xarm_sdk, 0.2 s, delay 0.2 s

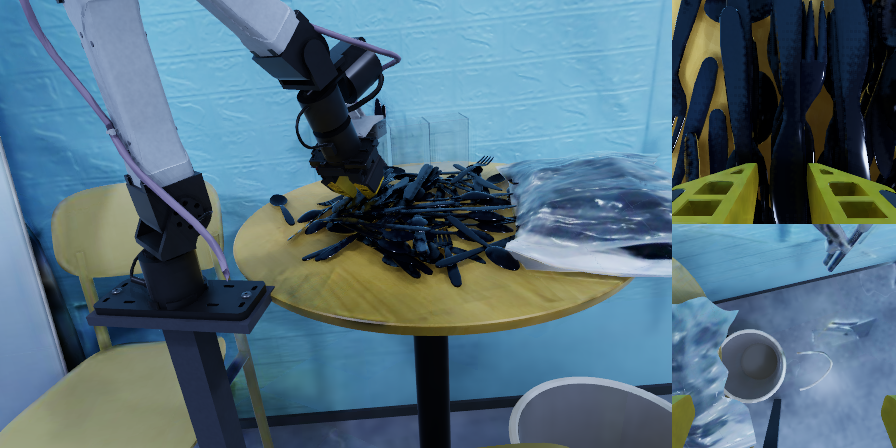R 276 -374 313, 50 0 -87, 1 -100 1, 94. L 279 165 39, 43 -13 -89, -27 -96 1, 24. Camera -416 -4 283, 88 27 -38, 25 -96 -12
right.set_servo_cartesian([276.1, -374.0, 313.3, 179.5, -29.8, 1.0])
right.set_gripper_position(850)
left.set_servo_cartesian([279.5, 164.5, 39.3, 179.4, -26.9, -15.2])
left.set_gripper_position(218)

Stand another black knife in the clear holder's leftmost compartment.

right.set_servo_cartesian([276.1, -374.0, 313.3, 179.4, -29.9, 1.0])
left.set_servo_cartesian([279.1, 164.3, 38.5, 179.4, -27.1, -15.2])
left.set_gripper_position(118)
